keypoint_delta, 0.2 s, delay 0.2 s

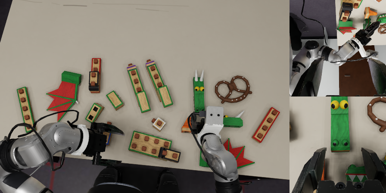R 186 867 214, 4 65 76, 100 1 -6, 50. L -62 680 86, 69 72 -5, 10 -3 99, 61. Camera 919, 0 95 30, 100 0 0

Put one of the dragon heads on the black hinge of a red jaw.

R496500501501499500492499503 L500501500500500495501499504
